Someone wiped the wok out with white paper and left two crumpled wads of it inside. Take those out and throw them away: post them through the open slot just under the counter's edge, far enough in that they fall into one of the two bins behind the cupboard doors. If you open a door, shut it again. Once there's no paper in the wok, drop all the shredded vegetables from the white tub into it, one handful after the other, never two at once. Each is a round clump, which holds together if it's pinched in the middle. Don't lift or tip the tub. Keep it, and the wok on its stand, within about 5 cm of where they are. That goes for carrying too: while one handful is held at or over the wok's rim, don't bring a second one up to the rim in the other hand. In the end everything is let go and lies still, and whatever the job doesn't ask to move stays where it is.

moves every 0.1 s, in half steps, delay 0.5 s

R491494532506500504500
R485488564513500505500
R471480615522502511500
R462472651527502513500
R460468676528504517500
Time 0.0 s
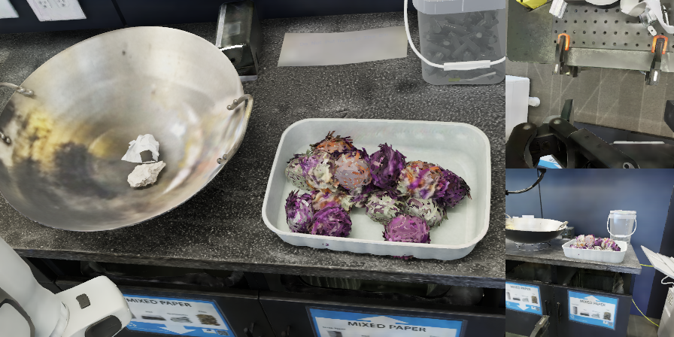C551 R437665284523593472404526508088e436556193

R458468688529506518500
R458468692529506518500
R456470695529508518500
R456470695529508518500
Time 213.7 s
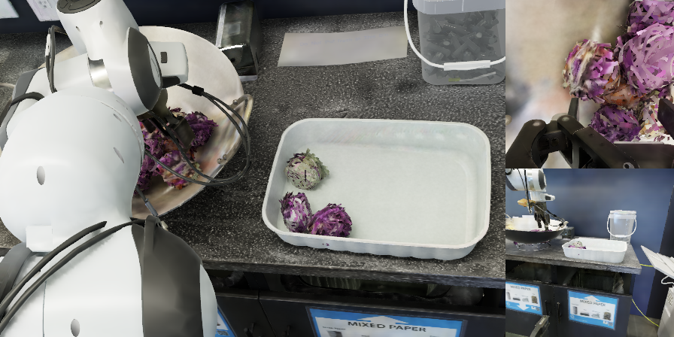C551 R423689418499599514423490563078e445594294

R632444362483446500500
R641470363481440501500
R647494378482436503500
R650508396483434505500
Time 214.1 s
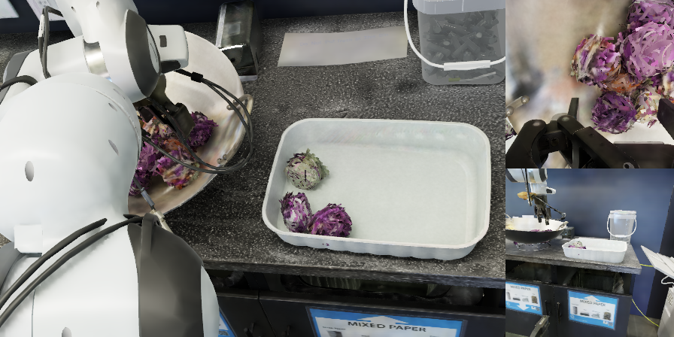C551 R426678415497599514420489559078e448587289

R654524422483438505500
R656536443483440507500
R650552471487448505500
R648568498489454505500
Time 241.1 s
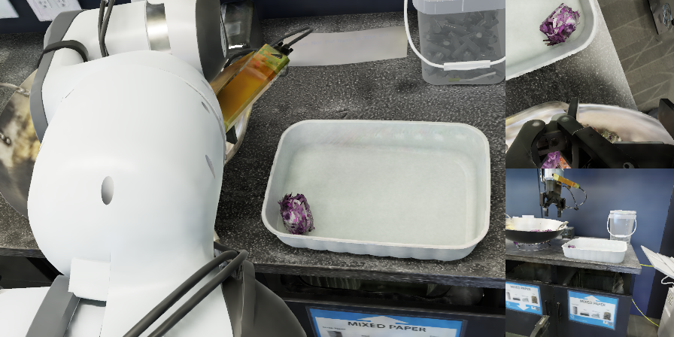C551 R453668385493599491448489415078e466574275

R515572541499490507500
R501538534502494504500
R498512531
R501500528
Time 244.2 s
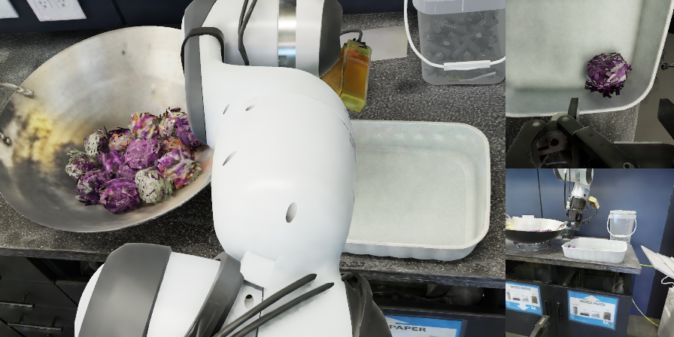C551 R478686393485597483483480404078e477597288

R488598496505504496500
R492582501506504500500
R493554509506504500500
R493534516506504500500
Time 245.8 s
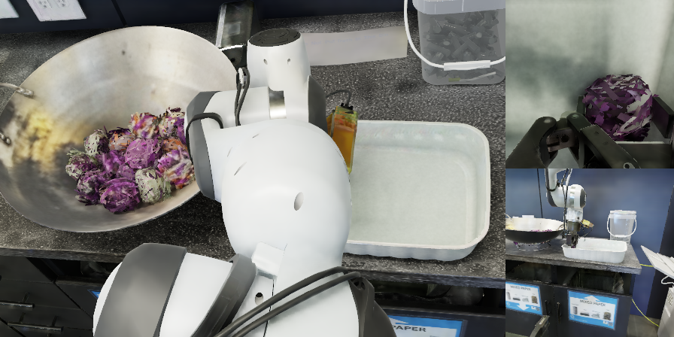C551 R474715387493598482483481403060e478601290

hold
hold
hold
hold
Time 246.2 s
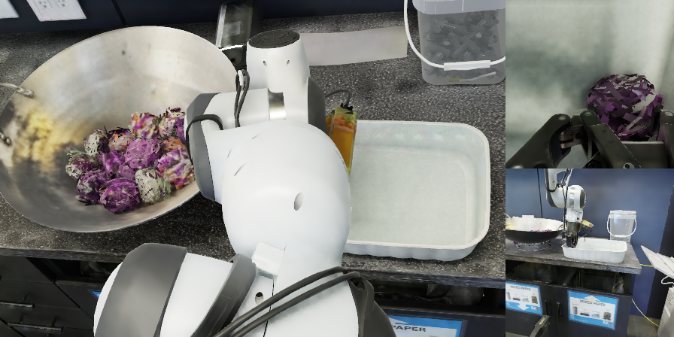C551 R473716388493598483482482403047e478601290

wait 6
R501472502
R500448504
R490400496500508500490
R477360481500516500490
R450336456502530499490
R430328429501542497490
R406342402502552495490
R390360389501560493490
R369386402505564491490
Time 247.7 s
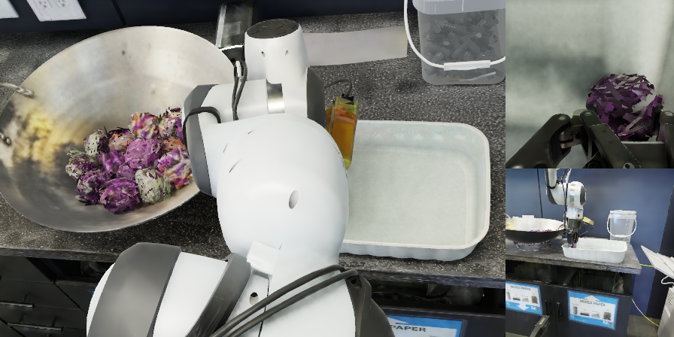C551 R474710390494599485480484403047e477598288

R356406418509568490490
R349440464509568490490
R347464506509568490490
R360498559510564492490
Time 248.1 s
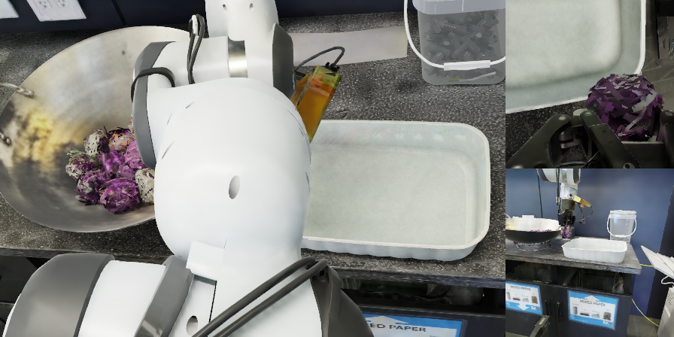C551 R464685387492599490460488409047e472582280

R379526599510560492490
R410558630509550494490
R429584648506540498490
R454600625503526501490
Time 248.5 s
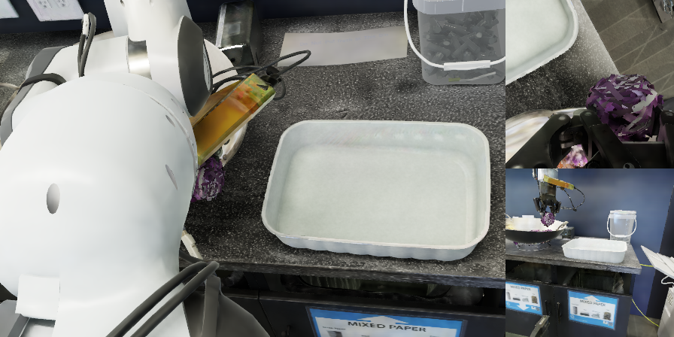C551 R442670381494600497431494428047e462568270

R475606597499516503490
R488576561497508503490
R496540538
R497512525501504502532
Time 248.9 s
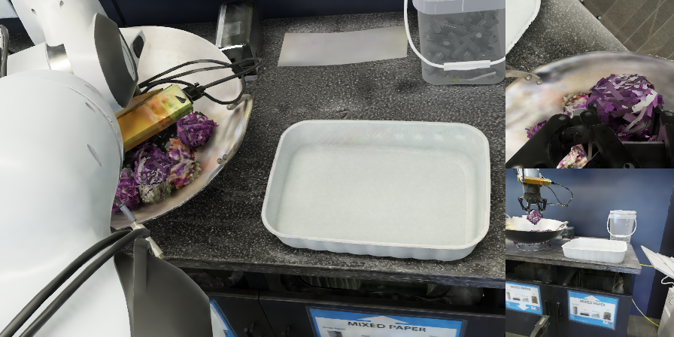C551 R423670391500600504413502450047e454572276

R496498517500502500532
R496496510499500498532
R493502505499500498524
R496508500497500499515
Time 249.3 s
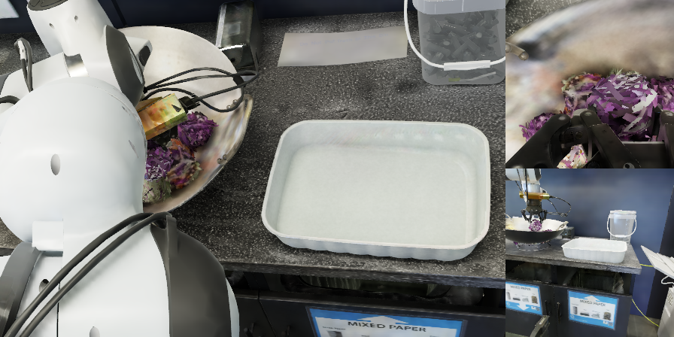C551 R419684403500600504410502457047e451585288

R499510498496500500505
R503508497
R504504498
hold
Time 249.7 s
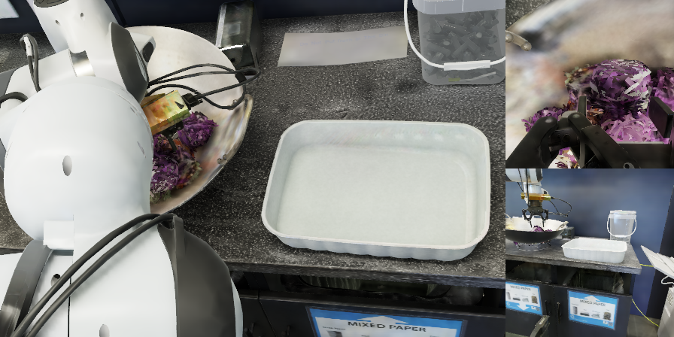C551 R419683406499600506409501458068e451587290

hold
R499496498
R499496498
hold
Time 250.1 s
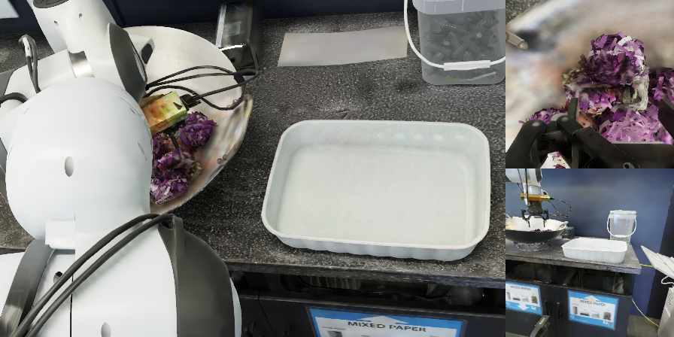C551 R419685406499600504409501458078e451588290

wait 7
R498470496502504499510
R496442495503508501510
R486398482509528505508
R477364470513548510500
R472354447517566515500
R472356425519576516500
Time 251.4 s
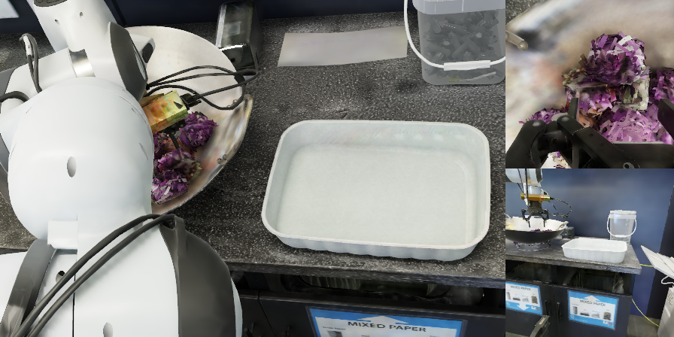C551 R419684406499600504409501458079e451588290

R478376399519576516500
R485394379519574514500
R502432374515556509500
R517462378510540504500
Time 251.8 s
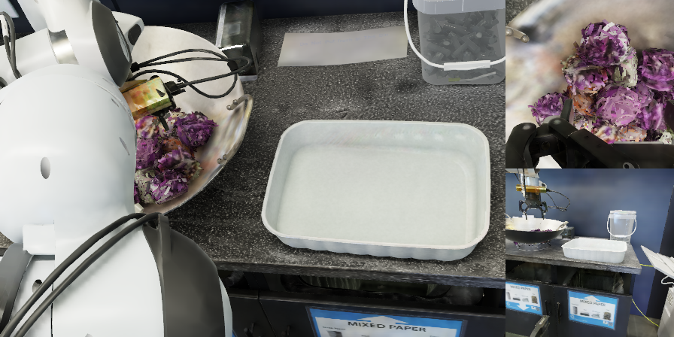C551 R416671407497600509404500470088e450583286

R526490410508524503500
R525504444505516502500
R518510471506512504500
R512512487504510505500
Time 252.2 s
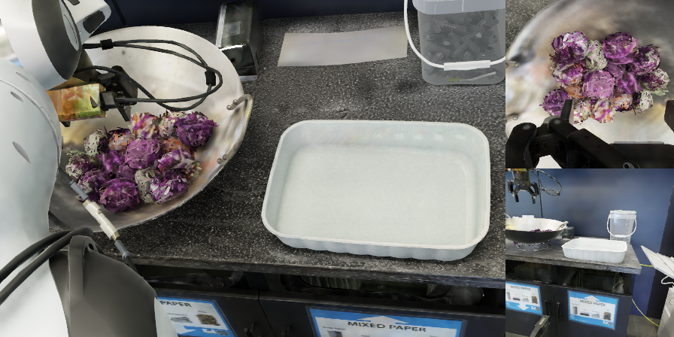C551 R409650397494598519400493503088e448567271

R506510493505508507500
R505506496504508505500
R503502497504506505500
R500498496
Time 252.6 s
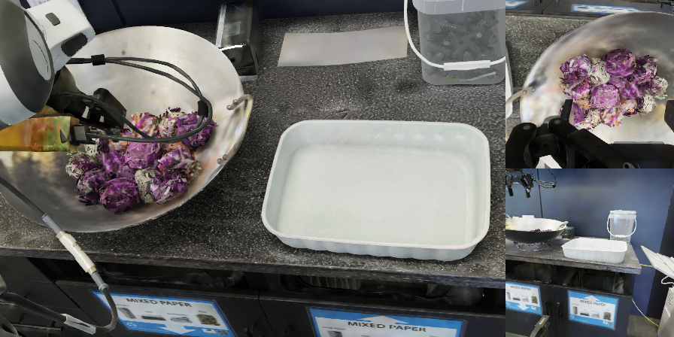C551 R411645385497598521401494513088e445559257

R498496496
R499496498
hold
hold
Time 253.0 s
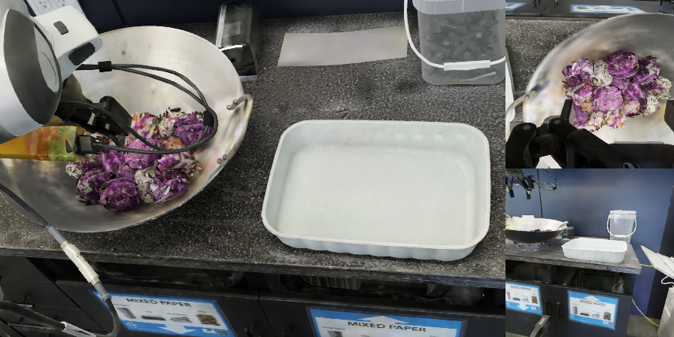C551 R412647384496597522402492516088e445558256

hold
hold
hold
hold
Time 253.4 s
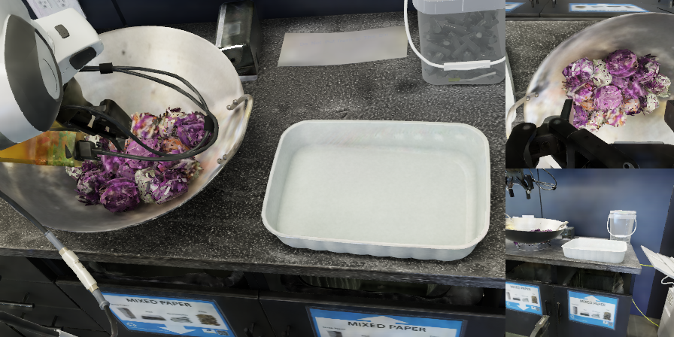C551 R412647383495597524402491517088e445557254

hold
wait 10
R499498503
R499498503
hold
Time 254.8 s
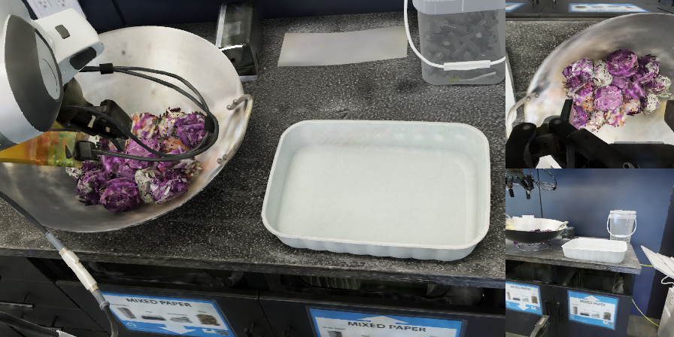C551 R412647383495597523402491517088e445557254

hold
hold
hold
hold
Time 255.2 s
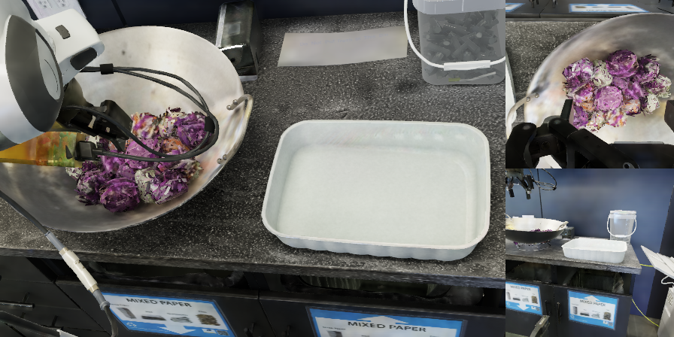C551 R412647383495597523402491517088e445557255

hold
hold
hold
hold
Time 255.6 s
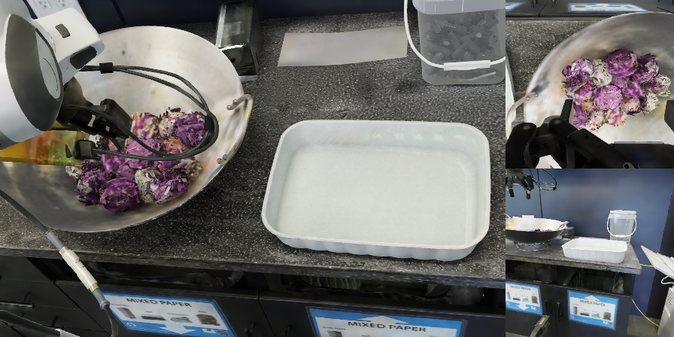C551 R412647384495597524402491517088e445557255

hold
hold
hold
hold
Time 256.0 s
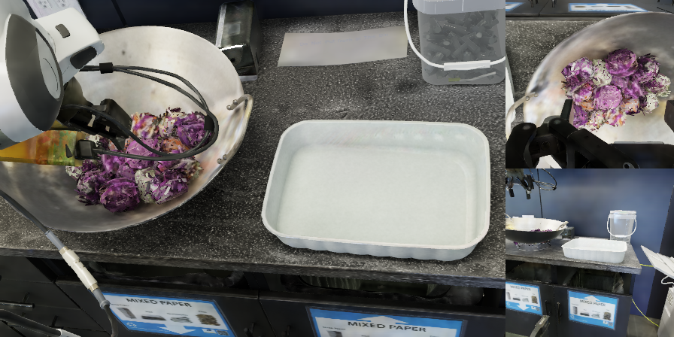C551 R412647384495597524402491517088e445557255

done
